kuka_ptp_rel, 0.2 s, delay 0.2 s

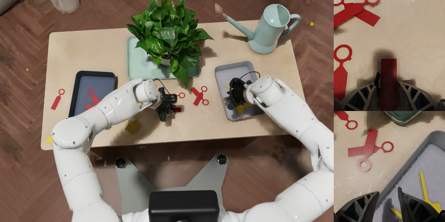R joints -8 -30 -14 -85 61 35 27, 494 -236 81, 29 36 -89, 77 -64 -1, 24. L joints 15 -62 14 -71 -42 24 -41, 462 11 19, 1 -45 -89, -100 -3 0, 24. Camera 74 30 1177, 31 0 -95, -1 -100 0

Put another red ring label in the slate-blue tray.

R: PTP_REL {A1 -0.04, A2 -0.15, A3 0.07, A4 0.16, A5 0.09, A6 -0.08, A7 0.10}
L: PTP_REL {A1 0.39, A2 0.12, A3 -0.95, A4 -0.16, A5 0.63, A6 0.36, A7 -0.36}
L: GRIP(9.1)
